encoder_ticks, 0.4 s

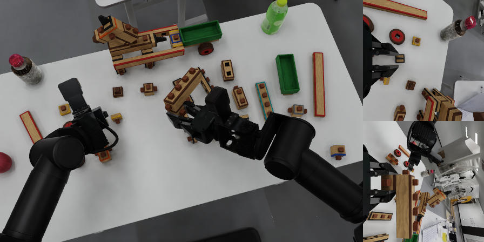R joints -19 -30 36 -110 -51 38 -6, 502 -6 203, 63 66 -42, 63 -74 -22, 31. L joints -48 35 -60 -71 101 33 53, 589 230 82, 49 11 -86, 22 -98 0, 24. Camera 239 46 1045, 27 -7 -96, -25 -97 0
1835,1705,2452,796,1469,2477,1981,31,1505,2443,1368,1237,3193,2427,2651,24

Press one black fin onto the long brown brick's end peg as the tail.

1767,1728,2442,908,1396,2515,2123,0,1512,2426,1370,1271,3189,2408,2651,24
